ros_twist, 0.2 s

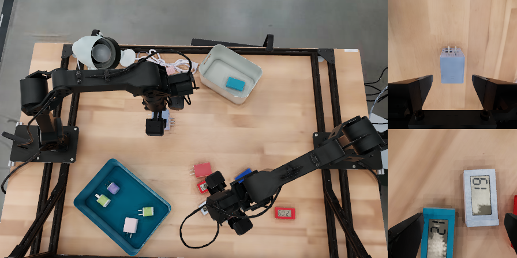R -200 -76 50, -18 31 -93, 85 53 1, 70. L 80 117 118, 0 0 -100, 100 -1 0, 65. Camera -229 -3 999, 28 1 -96, 2 -100 -1

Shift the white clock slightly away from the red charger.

right_twist: {linear: {x: 0.009, y: 0.049, z: 0.010}, angular: {x: -0.28, y: -0.16, z: 0.07}}
right_gripper: {position: 0.071}
left_twist: {linear: {x: 0.001, y: -0.001, z: 0.027}, angular: {x: 0.00, y: 0.00, z: 0.00}}
left_gripper: {position: 0.066}
